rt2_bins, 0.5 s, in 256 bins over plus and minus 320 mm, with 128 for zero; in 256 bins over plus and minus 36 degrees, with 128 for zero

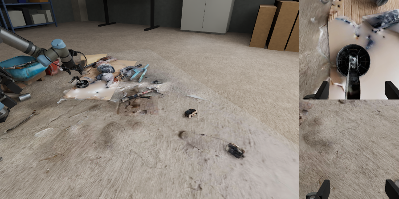R 378 -366 424, 48 0 -88, 3 -100 2, 88. L 527 526 143, 23 44 -87, 89 -46 0, 87. Camera 561 -932 688, 33 80 -50, 93 -38 0

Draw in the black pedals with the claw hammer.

0 128 128 128 128 128 128 0 123 126 149 120 137 90 1
